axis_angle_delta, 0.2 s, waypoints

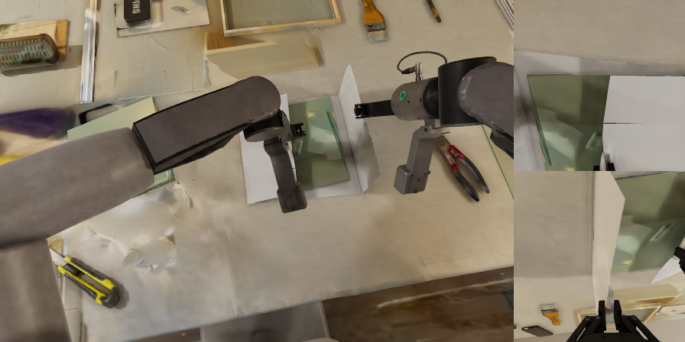R 465 -268 138, 50 10 -86, 1 99 12, 9. L 471 -125 51, 26 -30 -92, 0 95 -31, 9. Camera 155 -11 700, 37 -5 -93, -17 -99 -1

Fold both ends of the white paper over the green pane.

right position: -0.1 1.4 -0.3; rotation: 0.90 0.12 0.43 1.2; gripper: 0.5
left position: -0.1 -0.5 -0.8; rotation: -0.94 0.27 -0.22 0.6; gripper: 0.5
